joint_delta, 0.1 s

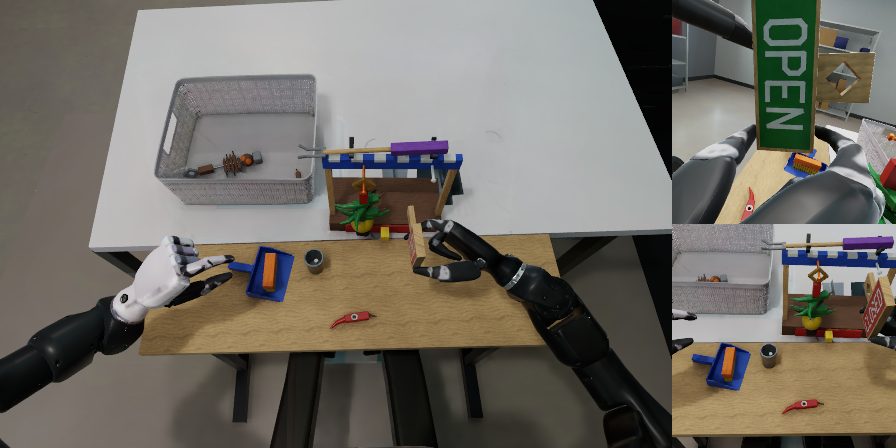R joints -28 -41 26 -5 41 -3 20, 406 -119 236, -20 98 8, 96 18 22, 45, tips 2 83 169, 2 145 186, -10 96 122, -27 101 119, -48 106 117. L joints -58 67 -90 -1 23 -26 72, 394 170 250, 28 -91 -32, 16 -29 95, 44, tips -5 95 166, -3 156 173, 7 109 114, 24 112 115, 42 111 114. Camera 146 -12 862, 45 2 -89, -4 -100 -4

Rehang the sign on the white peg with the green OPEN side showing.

R511491492476449500457455t500500500r500500500 L500500500500500500500504t500500500i500500500
